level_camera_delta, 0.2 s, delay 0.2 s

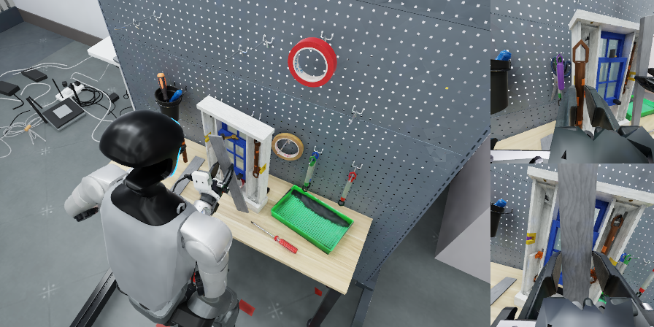R -61 764 620, 38 -22 90, 86 -27 -43, 45. L -201 773 711, 79 -22 57, 58 0 -81, 14. Camera 1014, 0 77 64, 100 0 0

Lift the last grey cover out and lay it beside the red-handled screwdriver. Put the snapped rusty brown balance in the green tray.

R483509515486495494455 L491501502501500499486
